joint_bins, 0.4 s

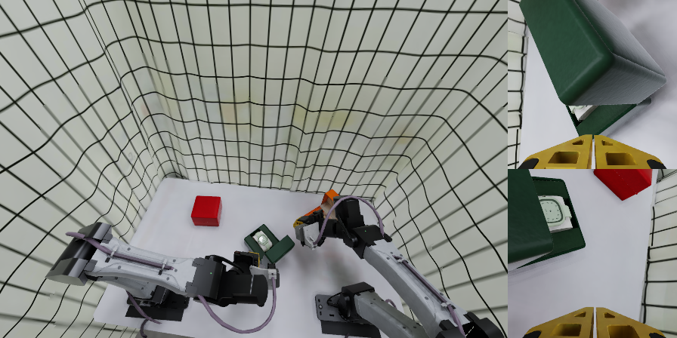R joints 15 55 34 -27 -41 -92, 214 -137 147, 30 77 -56, 71 21 67, 0. L joints -93 77 49 -31 -40 14, 93 -2 137, 63 -42 -65, -74 -7 -67, 0. Camera -110 7 793, 66 3 -75, 6 -100 2

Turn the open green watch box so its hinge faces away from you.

141 121 143 108 160 192 0 135 118 135 109 138 119 0
